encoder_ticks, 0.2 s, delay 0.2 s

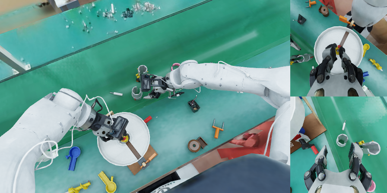R joints 5 -40 -29 -87 -20 -23 7, 489 -124 125, 31 70 -65, 93 -37 5, 70. L joints -37 -86 72 -82 55 -35 64, 325 54 216, -54 -47 -70, -65 76 0, 6. Camera 216 4 910, 29 -14 -95, -44 -90 0
2102,1588,1722,1055,1820,1788,2126,70,1623,1065,2864,1113,2679,1651,2779,6

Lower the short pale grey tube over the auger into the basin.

2080,1494,1722,1203,1856,1695,2142,74,1625,1064,2865,1113,2679,1651,2776,0
